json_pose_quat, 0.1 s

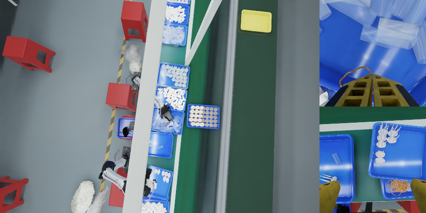R 277 -447 305, 49 -1 -87, -2 -100 0, 94. L 342 74 65, 6 -12 -99, -88 -48 1, 0. Camera 303 -4 1453, -1 11 -99, 99 12 0
{"right": {"position": [0.277, -0.447, 0.305], "rotation": [0.001, 0.968, -0.009, 0.251], "gripper": 0.094}, "left": {"position": [0.342, 0.074, 0.065], "rotation": [0.037, 0.859, -0.507, 0.054], "gripper": 0.000}}

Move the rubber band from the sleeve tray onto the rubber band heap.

{"right": {"position": [0.277, -0.447, 0.306]}, "left": {"position": [0.343, 0.075, 0.079], "rotation": [0.039, 0.858, -0.507, 0.072], "gripper": 0.001}}
